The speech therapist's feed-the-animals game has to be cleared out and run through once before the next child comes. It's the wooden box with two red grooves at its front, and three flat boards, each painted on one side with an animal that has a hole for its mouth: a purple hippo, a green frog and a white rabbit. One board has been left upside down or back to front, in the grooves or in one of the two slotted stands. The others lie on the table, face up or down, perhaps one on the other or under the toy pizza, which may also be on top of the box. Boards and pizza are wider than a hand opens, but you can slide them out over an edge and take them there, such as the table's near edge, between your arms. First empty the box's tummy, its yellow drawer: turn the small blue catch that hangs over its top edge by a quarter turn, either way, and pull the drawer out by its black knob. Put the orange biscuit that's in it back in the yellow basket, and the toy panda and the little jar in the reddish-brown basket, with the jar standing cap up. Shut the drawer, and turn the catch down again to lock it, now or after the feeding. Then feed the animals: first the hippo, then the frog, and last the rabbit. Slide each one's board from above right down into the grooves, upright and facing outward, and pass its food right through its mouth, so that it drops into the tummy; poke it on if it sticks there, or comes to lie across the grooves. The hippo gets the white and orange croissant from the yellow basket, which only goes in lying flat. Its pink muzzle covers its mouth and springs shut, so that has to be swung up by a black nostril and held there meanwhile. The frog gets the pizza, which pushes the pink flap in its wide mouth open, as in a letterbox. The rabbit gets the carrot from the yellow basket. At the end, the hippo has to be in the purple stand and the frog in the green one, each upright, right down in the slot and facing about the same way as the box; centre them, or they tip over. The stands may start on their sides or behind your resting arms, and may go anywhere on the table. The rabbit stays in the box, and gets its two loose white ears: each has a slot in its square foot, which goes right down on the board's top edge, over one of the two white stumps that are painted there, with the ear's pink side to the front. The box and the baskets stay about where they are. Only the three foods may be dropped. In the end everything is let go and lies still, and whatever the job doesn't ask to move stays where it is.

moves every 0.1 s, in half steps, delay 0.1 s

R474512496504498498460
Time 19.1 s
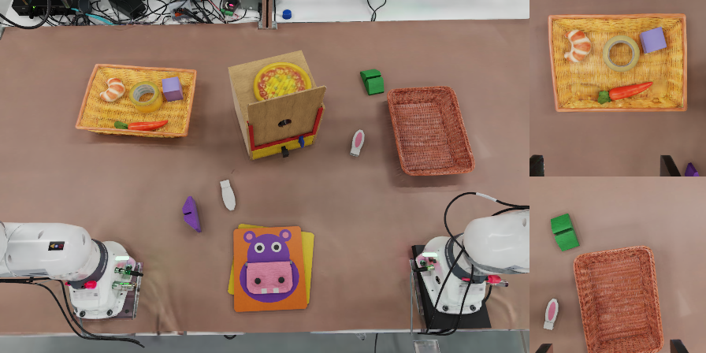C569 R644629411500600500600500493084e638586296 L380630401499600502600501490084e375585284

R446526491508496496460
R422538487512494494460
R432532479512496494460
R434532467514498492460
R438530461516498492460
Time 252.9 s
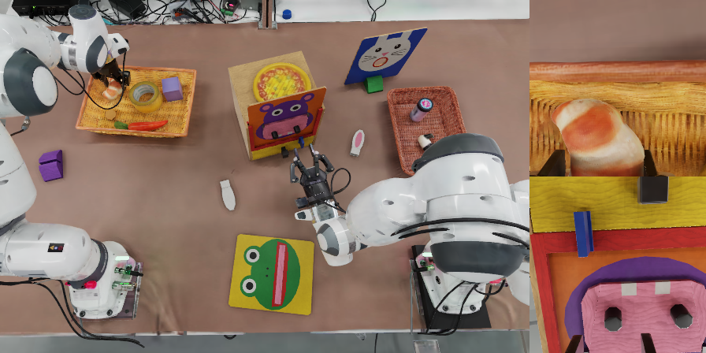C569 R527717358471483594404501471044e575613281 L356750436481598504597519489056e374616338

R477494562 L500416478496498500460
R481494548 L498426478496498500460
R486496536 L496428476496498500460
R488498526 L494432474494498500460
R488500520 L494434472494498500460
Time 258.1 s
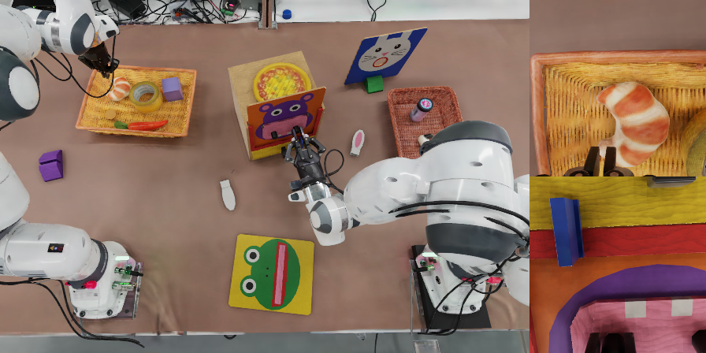C569 R523715371472485595404501472019e576613286 L356731434481598502598519489000e374607329

hold
hold
hold
hold
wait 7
L502504494500514494540
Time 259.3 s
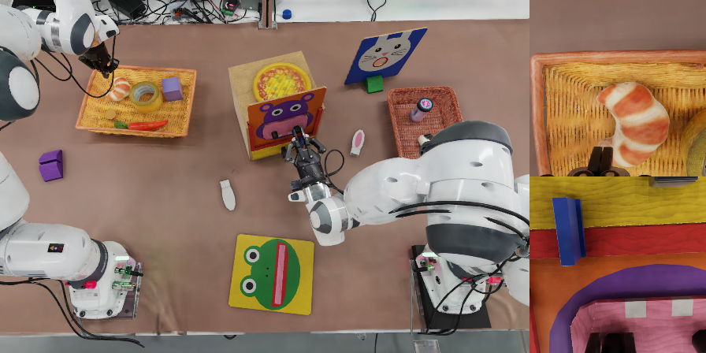C569 R524715371473485595404501473019e576612286 L356731434481598502598519489000e373607329

L502508490498526488540
L504512486498536482540
L502514484500540480540
L502512482502542480540
L506510480502542480539
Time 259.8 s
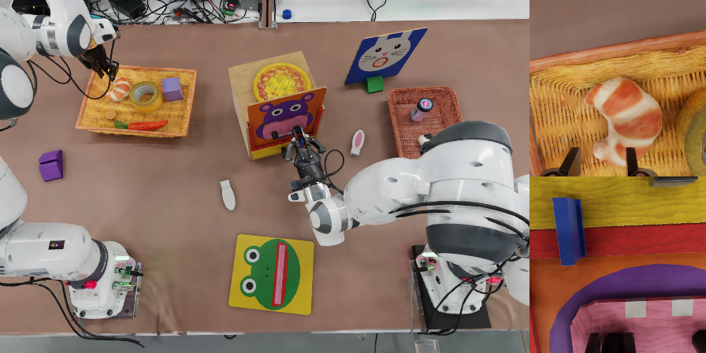C569 R524715371473485595404501473019e576612286 L356733433489599502595511472041e371607329

L508502482502530484527
L510500482502530484516
L510498482502534484505
L510496484504526486500
L506494486504516492500
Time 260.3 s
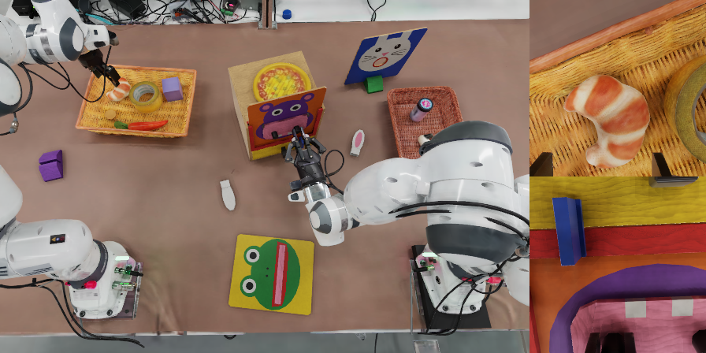C569 R524715371473485595404501473019e576612286 L357736431500600503588501452074e366607329

L504492488504508496500
L506490490504504498500
L506490490
L506490490
L502490490
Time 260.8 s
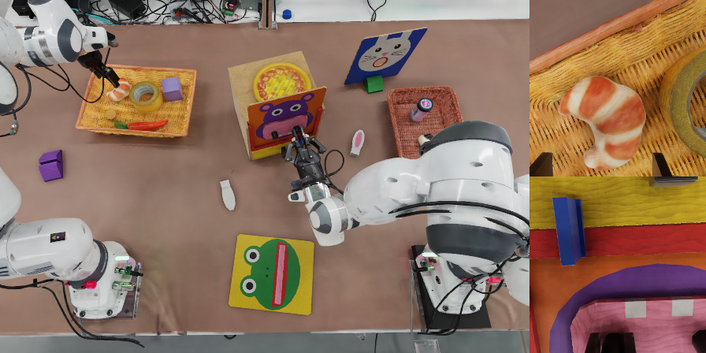C569 R524715371473485595404501473019e576612286 L357736430502600504585500448074e365607328

L500490490
L498492494
L500496498
hold
L502504502
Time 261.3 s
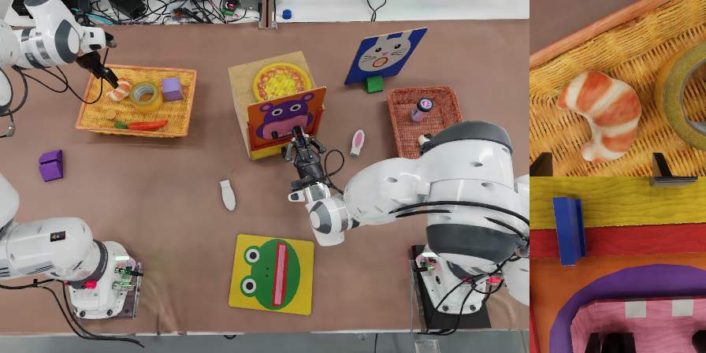C569 R524715371473485595404501473019e576612286 L357734429503600504585500448074e365606327

L502504504
L500504504
L500504504
L500504504
L500504504
L500504504
L500504504
L500526504500502500500
L500548506
L500568506498506500500
L500576504498506500500
L500564506
L498552508
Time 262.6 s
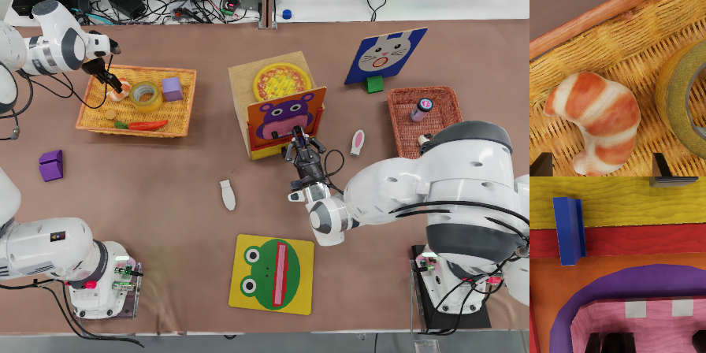C569 R524715371473485595404501473019e576612286 L358742428503600504584499446074e364608330

L498540510500504502500
L496532512
L496528512
L496522512
L496522514
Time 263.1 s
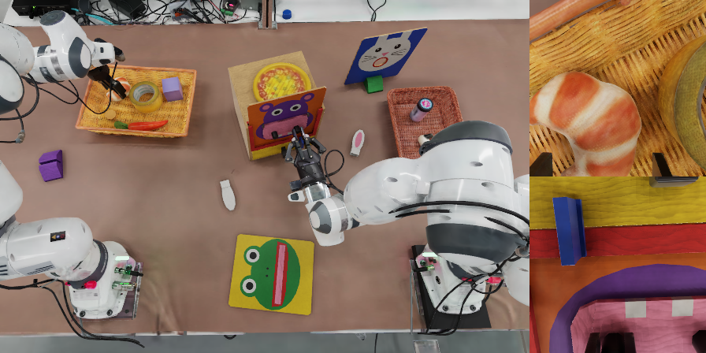C569 R524715371473485595404501473019e576613286 L358750428504600504584499446074e364612333

L496522514
L496524514500504502500
L494524516
L494520516
L494514516
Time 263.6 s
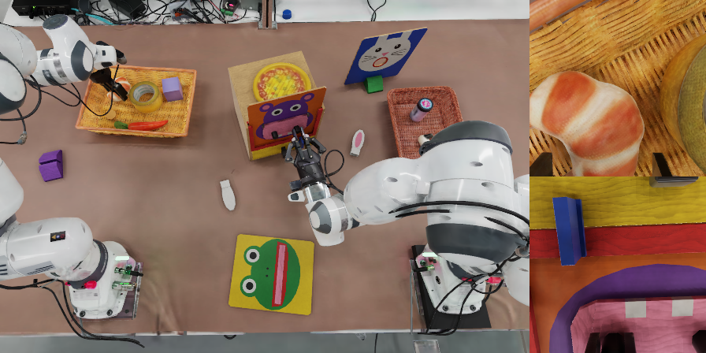C569 R524715371473485595404501473019e576613286 L358752428504600504584499446074e363613334

L494510516
L494506514
L494506514
L494506514
L494506512
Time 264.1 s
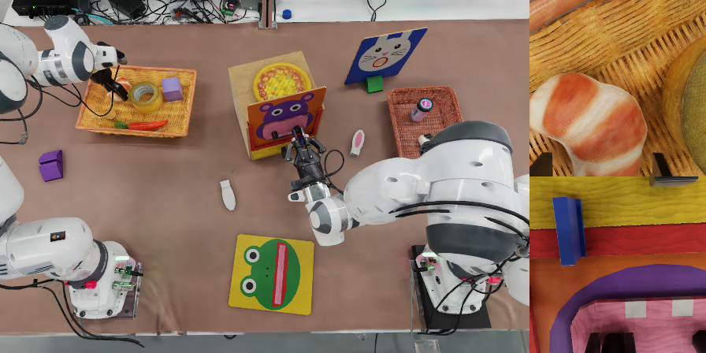C569 R524715371473485595404501473019e576613286 L358753429504600504584499445074e363614334

L496506508
L496504504
hold
hold
L498498496
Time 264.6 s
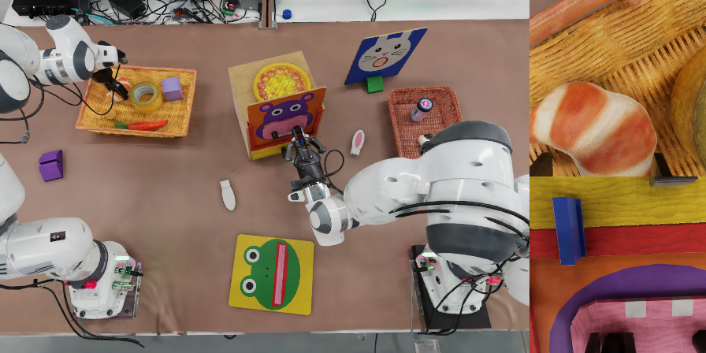C569 R524715371473485595404501473019e576613286 L358754430503600505583500444074e363615336

L500498494
L500498494
L500498494
L500496496
L500496496
L500496498
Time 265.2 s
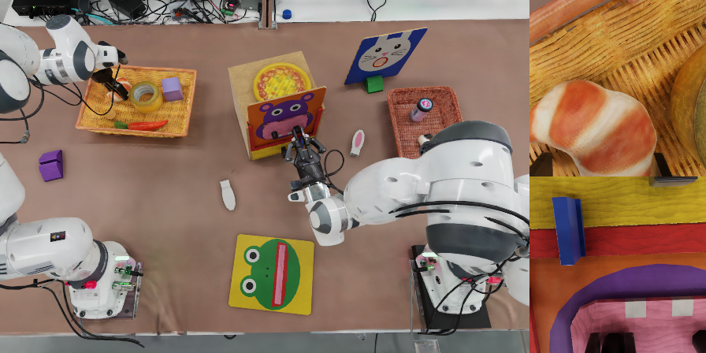C569 R524715371473485595404501473019e576613286 L358754430503600504583499444074e363615336

L500496498
L500496498500500500460
L500496498500500500460
L500496498500500500460
L500496498500500500460
L500496498500500500460
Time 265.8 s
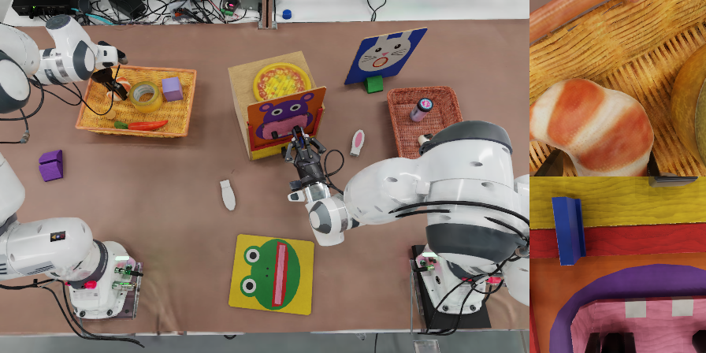C569 R524715371474485595404501473019e576613286 L358754430503600504583499444060e363615336

L500496498500500500460
L500496498
hold
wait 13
R500500498492500498490 L500470498
R500498494484500496490 L500440498
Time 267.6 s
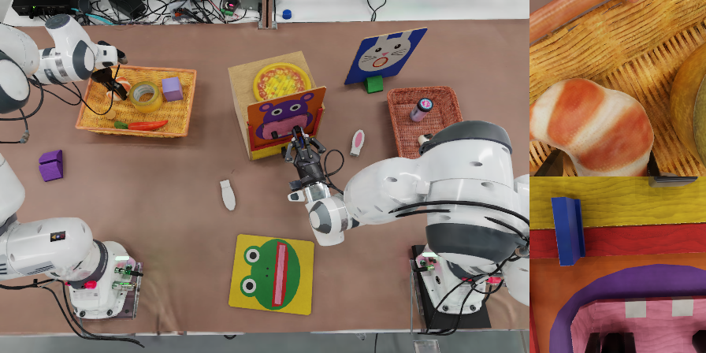C569 R524715371473485595404501473019e577612286 L358753430503600504583499444060e363614334

R502498492482500496490 L500432498
R502498490474500494490 L504416494
R504496486468500490490 L508410490
R506496484470498490490 L510424490500498498490
R508494482468498490490 L526430476502494498490
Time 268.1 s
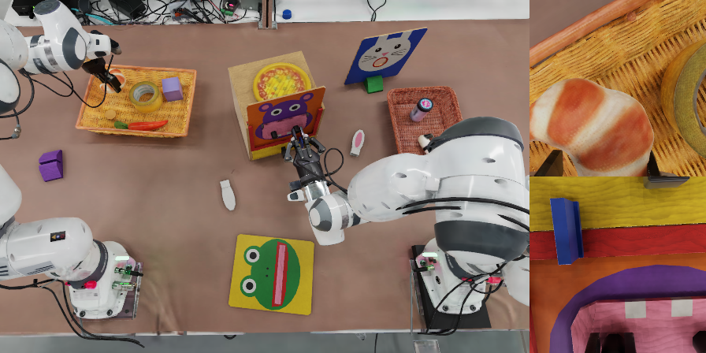C569 R523715371474492596404500474019e579609286 L357740430502600504583500444060e364608330

R508492480470498490490 L542436465504490498490
R508490478472498492490 L553440455504488496490
R508490476472498492490 L563448443506486496490
R508488476474498492490 L569454435508484496490
R508486476474498492490 L573462431510484494490
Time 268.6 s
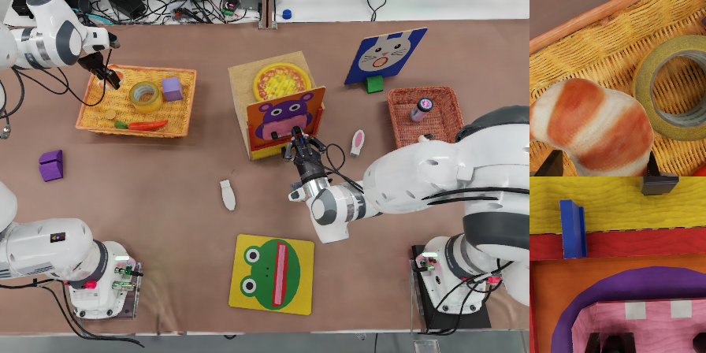C569 R523716370474507596403500474019e587602287 L364728422501600505587501450060e368599319

R508486476478498494490 L559474449510486494490
R508486476478498494490 L559476449510486494490
R508484474478498494490 L561476451512484494490
R508484474476498494490 L569474447514482494490
R508484474480498494490 L559478459512486494490
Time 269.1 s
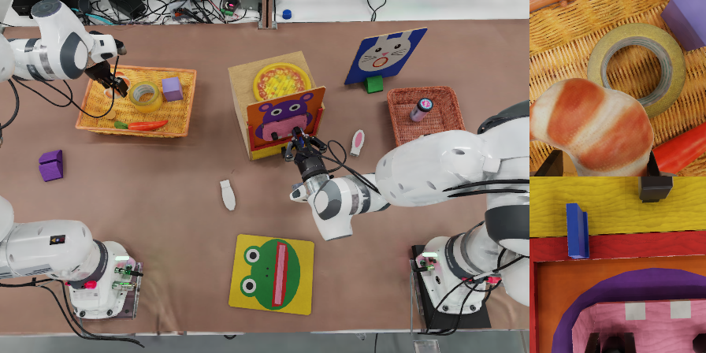C569 R524715370474517595404500474019e593598287 L374724410501600508591503458060e372592308

R508482474478498494490 L561476455512486494490
R508480474478498494490 L563474453512484494490
R508480474476500494490 L571474447512482492490
R508480474480500494490 L559476459512486494490
R510478474480500494490 L561476457512486494490
